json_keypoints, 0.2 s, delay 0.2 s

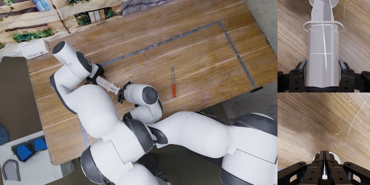R 551 231 79, 38 32 -87, -65 76 0, 2. L 651 317 68, -29 -25 -92, -64 76 0, 44. Camera 323 212 1027, 20 -7 -98, -36 -93 0
{"right": {"points": [506.2, 192.2, 183.0, 558.5, 222.5, 78.8, 544.2, 239.2, 78.8]}, "left": {"points": [686.5, 347.4, 179.0, 630.6, 342.0, 68.1, 672.1, 292.7, 68.3]}}

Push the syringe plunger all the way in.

{"right": {"points": [520.0, 204.2, 182.3, 572.1, 234.5, 77.9, 558.0, 251.1, 78.0]}, "left": {"points": [686.4, 347.4, 179.4, 643.5, 326.6, 68.6, 659.3, 307.8, 68.7]}}
